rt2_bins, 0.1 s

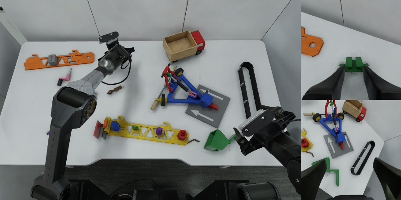R 196 -278 260, 71 11 -70, 54 -71 44, 90. L 568 172 55, 56 22 -80, 38 -93 1, 35. Camera 2 -3 847, 40 2 -92, 1 -100 -2

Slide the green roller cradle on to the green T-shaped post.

0 128 128 128 128 128 128 24 119 123 133 126 133 126 255
